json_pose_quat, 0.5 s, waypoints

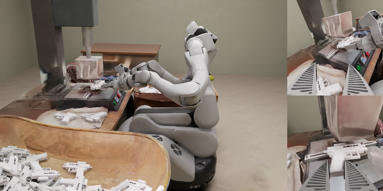R 607 -144 149, 86 -23 -46, -25 -97 0, 41. L 518 79 215, 70 -61 -38, -71 -65 -27, 86. Camera 68 1716 777, 13 -93 -34, -99 -14 0
{"right": {"position": [0.607, -0.144, 0.149], "rotation": [0.067, 0.848, -0.109, 0.514], "gripper": 0.041}, "left": {"position": [0.518, 0.079, 0.215], "rotation": [0.118, 0.727, -0.402, 0.543], "gripper": 0.086}}

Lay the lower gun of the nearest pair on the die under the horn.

{"right": {"position": [0.628, -0.160, 0.151], "rotation": [0.076, 0.852, -0.129, 0.501], "gripper": 0.028}, "left": {"gripper": 0.088}}
